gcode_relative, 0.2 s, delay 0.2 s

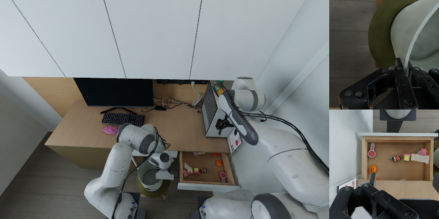R 338 -339 421, -32 0 -95, 0 100 0, 87. L 272 53 -155, 0 5 -100, 0 100 5, 8. Camera -79 2 1111, 66 5 -75, 5 -100 -2

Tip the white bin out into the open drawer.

T2 G91 G1 X0.3 Y0.9 Z1.1 A0.2 B-0.2 C0.0 S0.1
